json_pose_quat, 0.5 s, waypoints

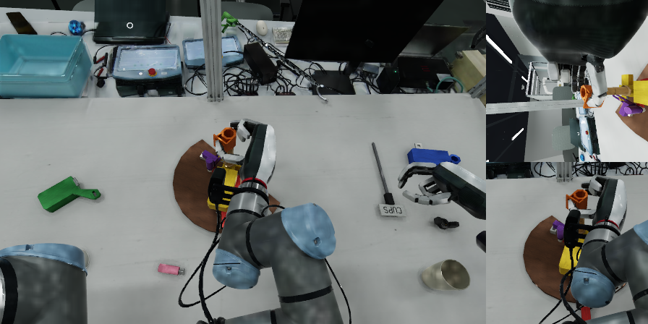R 460 -506 226, 16 97 -19, 95 -21 -24, 37, tips -29 110 191, -30 161 193, -52 159 185, -19 106 114, -62 116 85. L 591 -47 276, 48 51 -71, -72 69 0, 52, tips -66 -96 180, -64 -167 184, -84 -159 173, -37 -102 119, -79 -117 77. Camera 186 -29 844, 50 -7 -86, -6 -100 5
{"right": {"position": [0.460, -0.506, 0.226], "rotation": [0.465, -0.646, -0.423, -0.432], "gripper": 0.037, "thumb": [-0.029, 0.110, 0.191], "index": [-0.030, 0.161, 0.193], "middle": [-0.052, 0.159, 0.185], "ring": [-0.019, 0.106, 0.114], "little": [-0.062, 0.116, 0.085]}, "left": {"position": [0.591, -0.047, 0.276], "rotation": [0.348, -0.365, 0.851, 0.149], "gripper": 0.052, "thumb": [-0.066, -0.096, 0.180], "index": [-0.064, -0.167, 0.184], "middle": [-0.084, -0.159, 0.173], "ring": [-0.037, -0.102, 0.119], "little": [-0.079, -0.117, 0.077]}}

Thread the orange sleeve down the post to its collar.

{"right": {"rotation": [0.466, -0.646, -0.422, -0.432], "gripper": 0.040, "index": [-0.030, 0.161, 0.192], "ring": [-0.018, 0.106, 0.114]}, "left": {"position": [0.590, -0.048, 0.269], "rotation": [0.347, -0.365, 0.851, 0.147], "gripper": 0.003, "thumb": [-0.066, -0.096, 0.181]}}
